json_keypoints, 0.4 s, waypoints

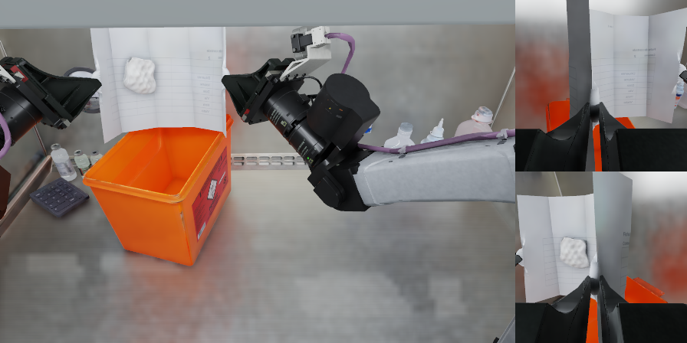R 378 41 360, 69 60 40, 72 -64 -27, 8. L 355 259 365, 81 -50 31, -56 -81 17, 8. Camera -143 1 593, 78 0 -63, 0 -100 0
{"right": {"points": [295.5, -31.6, 311.7, 367.8, 50.0, 363.9, 388.3, 31.8, 356.1]}, "left": {"points": [258.5, 318.8, 327.9, 347.5, 247.3, 367.5, 363.5, 270.2, 362.7]}}

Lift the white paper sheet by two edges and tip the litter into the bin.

{"right": {"points": [274.2, -33.9, 292.8, 350.7, 41.5, 347.2, 364.7, 27.9, 342.8]}, "left": {"points": [239.4, 311.0, 307.8, 329.2, 243.6, 351.2, 340.5, 259.9, 348.8]}}
